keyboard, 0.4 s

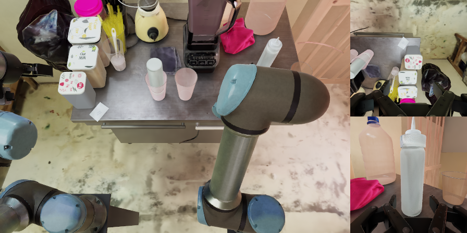R 373 951 644, 65 17 74, 75 0 -66, 73. L -408 592 395, 1 88 47, -100 1 0, 88. Camera 1016, -1 92 40, 100 1 0

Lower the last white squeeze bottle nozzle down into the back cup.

R> d15 f4 w17 x1
